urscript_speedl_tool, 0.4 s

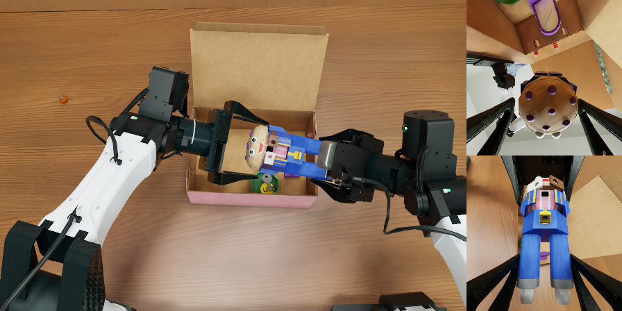R 155 693 250, -71 59 39, 20 -36 91, 65. L 42 686 268, 95 32 -7, 19 -34 92, 87. Camera 902, 0 94 35, 100 0 0

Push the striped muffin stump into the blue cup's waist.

speedl(in_tool([0.003, -0.007, 0.003, 0.02, 0.01, 0.01]), a=5) # right
rq_move(185) # right
speedl(in_tool([0.009, 0.002, -0.108, -0.04, 0.06, -0.01]), a=5) # left
rq_move(0) # left
